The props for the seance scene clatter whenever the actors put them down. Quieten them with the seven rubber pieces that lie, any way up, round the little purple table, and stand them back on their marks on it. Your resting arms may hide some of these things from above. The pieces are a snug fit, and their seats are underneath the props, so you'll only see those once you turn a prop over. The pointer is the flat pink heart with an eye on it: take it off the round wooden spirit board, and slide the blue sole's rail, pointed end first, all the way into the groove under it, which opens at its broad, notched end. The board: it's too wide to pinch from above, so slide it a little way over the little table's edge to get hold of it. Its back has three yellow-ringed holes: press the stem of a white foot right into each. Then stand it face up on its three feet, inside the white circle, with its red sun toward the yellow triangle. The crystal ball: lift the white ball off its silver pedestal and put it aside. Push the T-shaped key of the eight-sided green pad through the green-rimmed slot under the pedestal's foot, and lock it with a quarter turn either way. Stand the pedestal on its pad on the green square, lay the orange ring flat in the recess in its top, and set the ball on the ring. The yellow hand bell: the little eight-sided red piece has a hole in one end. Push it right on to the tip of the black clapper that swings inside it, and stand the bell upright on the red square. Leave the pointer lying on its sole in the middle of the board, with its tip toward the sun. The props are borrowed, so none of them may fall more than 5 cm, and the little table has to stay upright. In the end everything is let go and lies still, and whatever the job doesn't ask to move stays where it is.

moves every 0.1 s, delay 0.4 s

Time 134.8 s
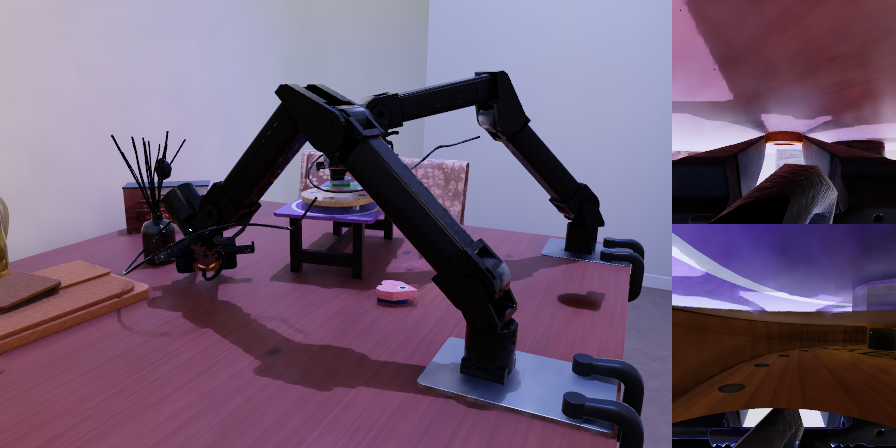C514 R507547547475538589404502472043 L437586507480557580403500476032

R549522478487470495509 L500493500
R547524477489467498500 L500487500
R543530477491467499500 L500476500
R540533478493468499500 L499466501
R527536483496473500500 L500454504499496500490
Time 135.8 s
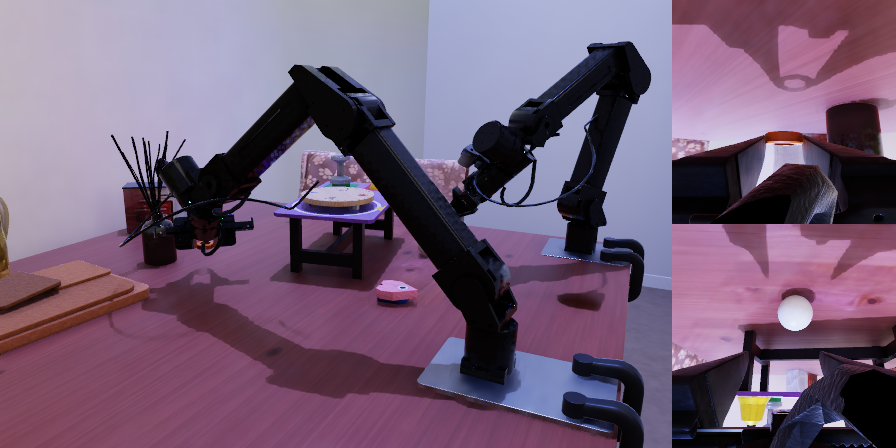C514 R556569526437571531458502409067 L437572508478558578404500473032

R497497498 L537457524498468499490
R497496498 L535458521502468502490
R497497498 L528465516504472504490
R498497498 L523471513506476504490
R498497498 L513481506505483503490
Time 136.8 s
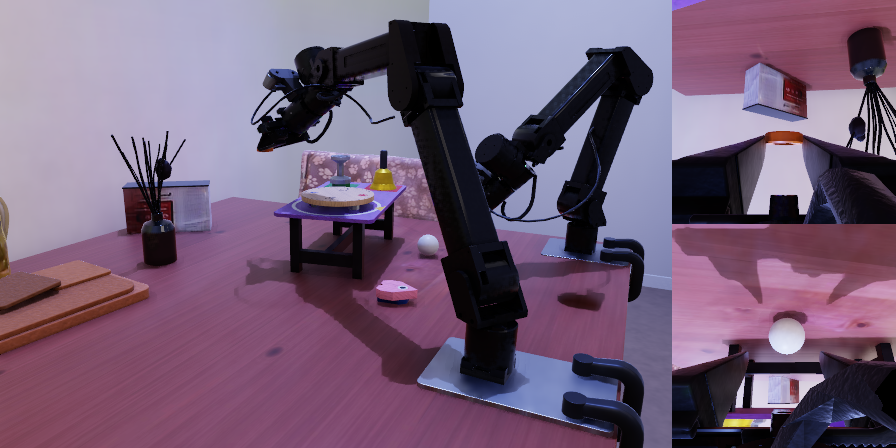C514 R555574525434571524466500406067 L464532530433559545444500417032

L499498498
L498497499
L499498499
hold
hold
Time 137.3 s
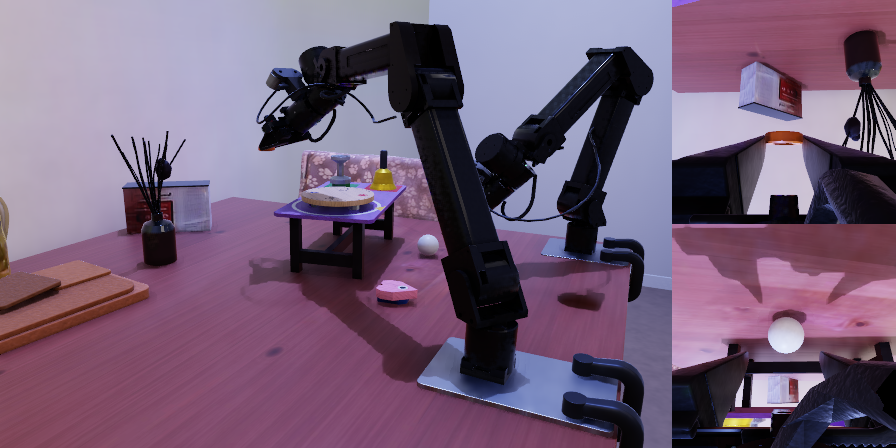C514 R555574525433571523467500406067 L464532530431558543447500415032

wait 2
R495505502 L506498504500502500490
R490511503 L511497507500504500490
R486515505 L524495517499510500490
R484516505 L533492526498514499490
R484515505 L542489535498518499490
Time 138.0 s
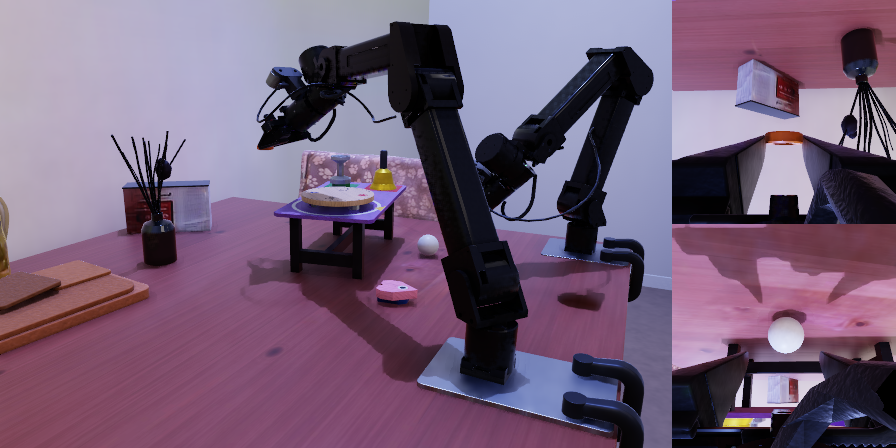C514 R555574525433571523467499406067 L464531530430558542448500415032

R485515505 L546493539497520500490
R489511504 L547501541498519500490
R493507502 L546505542500518500490
R497504501500500501460 L542509538500516500490
R499502501500500500460 L540511535501515500490
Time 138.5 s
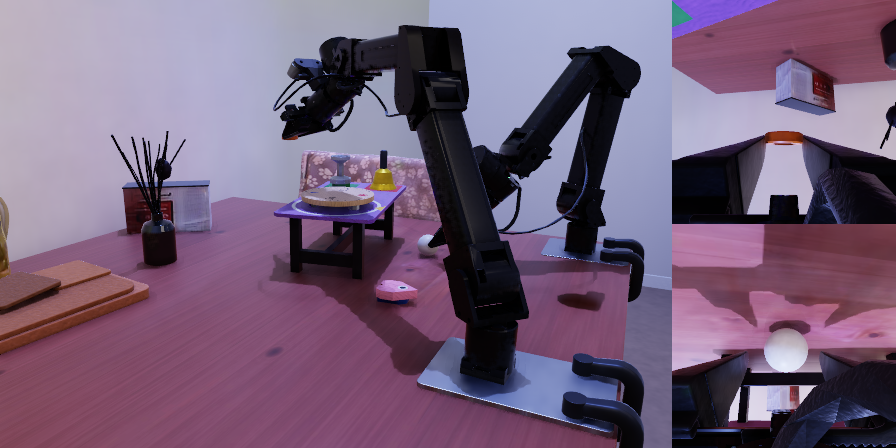C514 R548581527434571523466500406067 L478527541439558554434500425032

R500502501500500500460 L529514525501511500490
R501502501500500500460 L521515518502508500490
R501502501500500500460 L509513510501504500490
R501502501500500499460 L503511505
R501502501 L501507503
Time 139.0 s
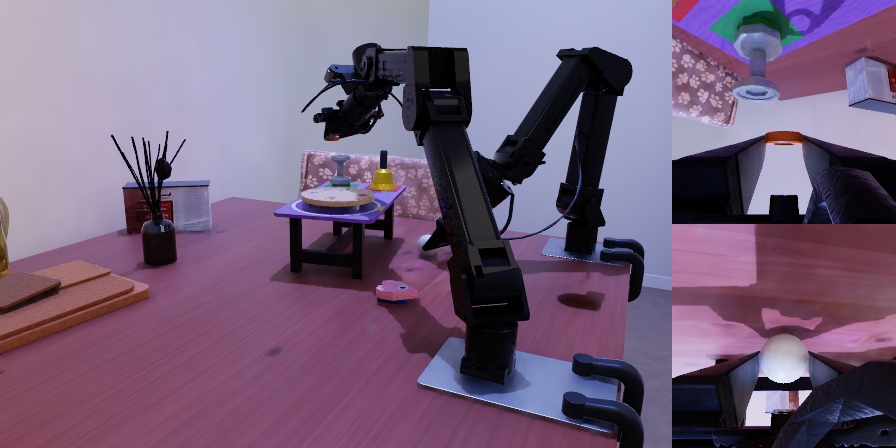C514 R546583528433570523467499406044 L499530559455558567417500444032

R501502501 L501507502
R502502500 L500502502
R501501500
L501497501
R502501500 L501498501
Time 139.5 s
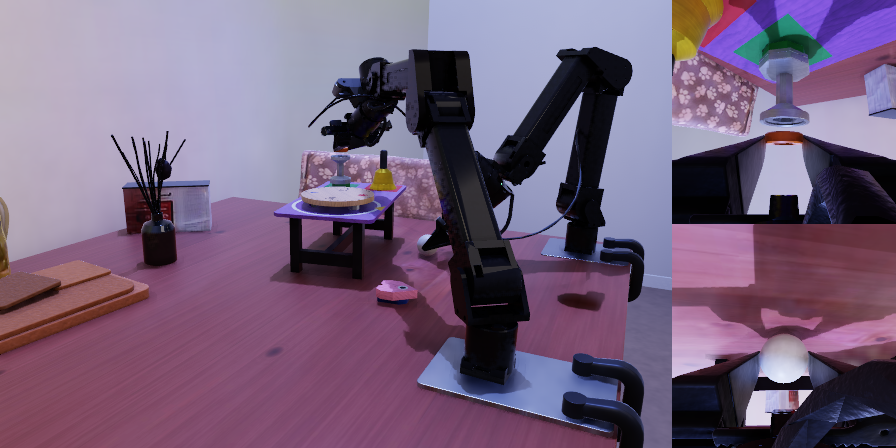C514 R545583528432570522467498406044 L502537562458559569415500448032

R502501500 L501498501
R501501500 L500498501
R501501500
hold
hold
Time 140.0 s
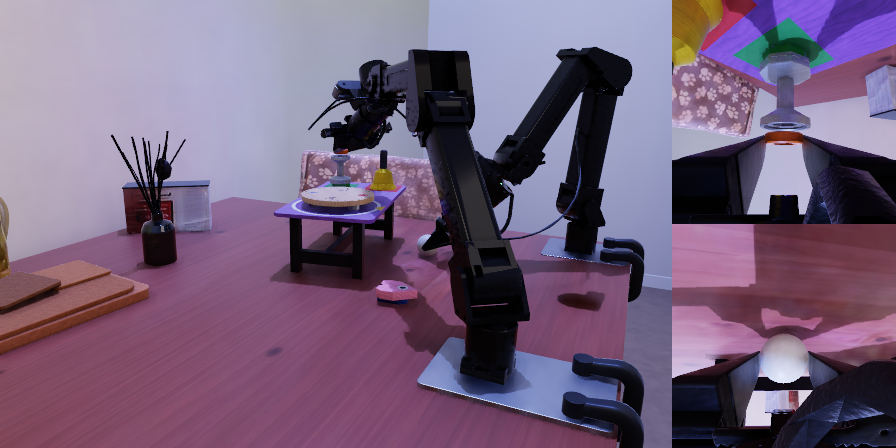C514 R545583528433570523467499406044 L502537562458558570414500448032

hold
L499501500
L499503500
L499505499
L499506499
L499504500
L500503501
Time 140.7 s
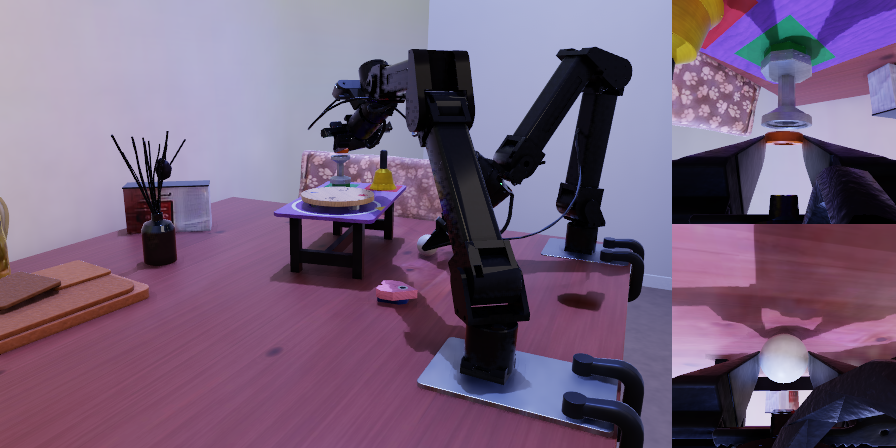C514 R545583528433570523467499406044 L502537562458558570414500449032

L500502500
L500502500
L500502500500500500515
L500502500500500500515
L500501499500500500512
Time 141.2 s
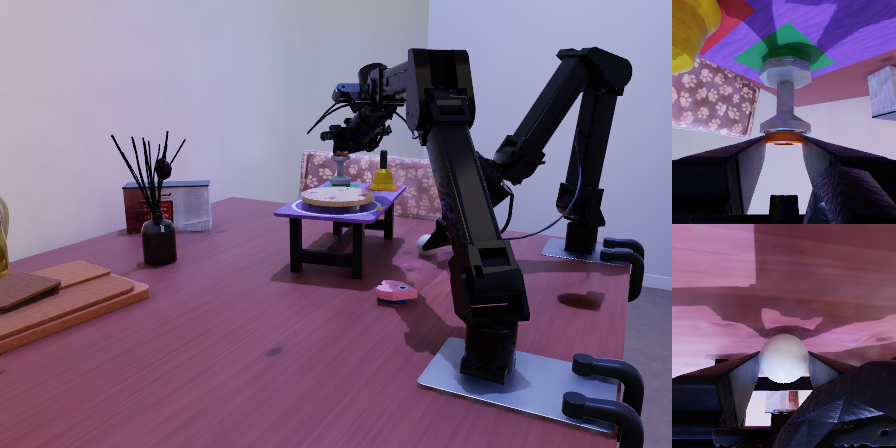C514 R545583528433570523467499406044 L502539562458558570414500449032

L500502499
hold
hold
hold
hold
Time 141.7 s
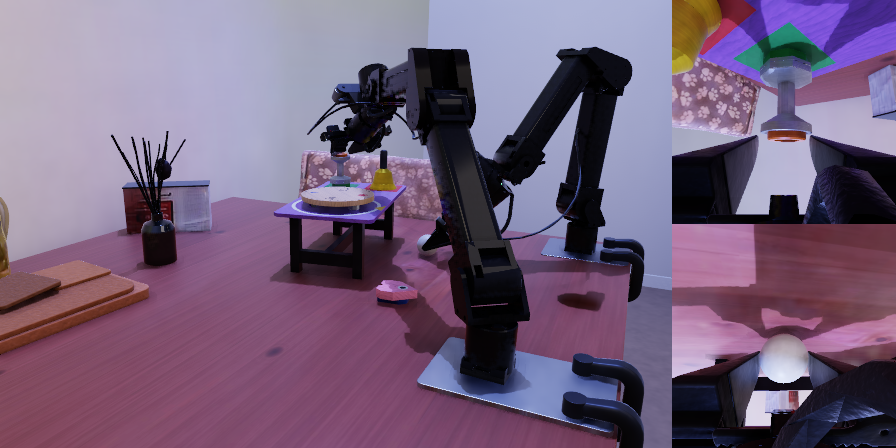C514 R545583528433570523467499406044 L502539562458557571414501449045

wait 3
R502493499 L501494498
R504486499 L503487496
R505472500499500502490 L506477488499498500500
R502458501497501505490 L510467484499497499500
R507448511492502510490 L517477468497492497506
R515443522489502512490 L523495453494487495506
R517441530487502514490 L525513441493482495507
R516442531487501514490 L524522436493481496500
